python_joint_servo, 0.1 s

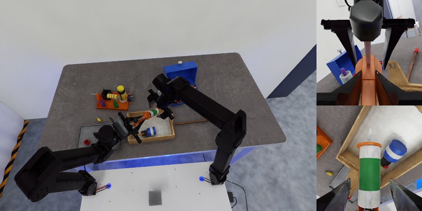R joints 37 100 94 -63 -14 91, 298 -25 186, 10 40 -91, -76 -55 -33, 54. L joints -40 77 18 61 16 20, 257 30 197, 57 -82 2, -77 -54 -34, 16. Camera -127 -16 881, 55 -4 -83, -8 -100 -1
right.servo_j([0.643, 1.752, 1.642, -1.093, -0.243, 1.587])
right.gripper.move(0.054)
left.servo_j([-0.690, 1.338, 0.307, 1.064, 0.273, 0.353])
left.gripper.move(0.016)

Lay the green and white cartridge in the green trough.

right.servo_j([0.651, 1.757, 1.628, -1.068, -0.236, 1.602])
left.gripper.move(0.000)
